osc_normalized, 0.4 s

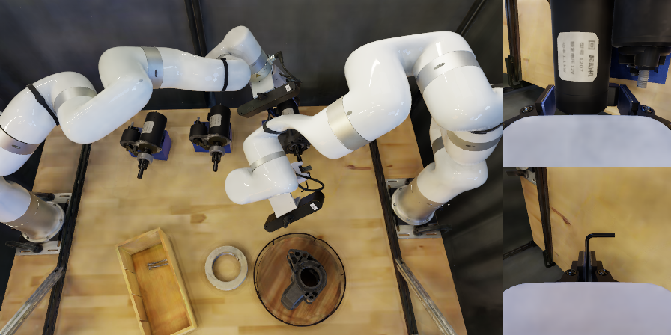R 73 -218 109, 39 -60 -70, -14 71 -69, 3. L 312 -187 95, -12 -47 -87, -12 88 -46, 77. Camera -324 -67 998, 43 -1 -90, -4 -100 -1

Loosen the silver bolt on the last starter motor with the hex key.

[-0.343, 0.487, 0.163, 0.411, 0.143, 0.232, 1.00, 0.000, 0.000, 0.000, 0.000, 0.000, 0.000, 0.20]
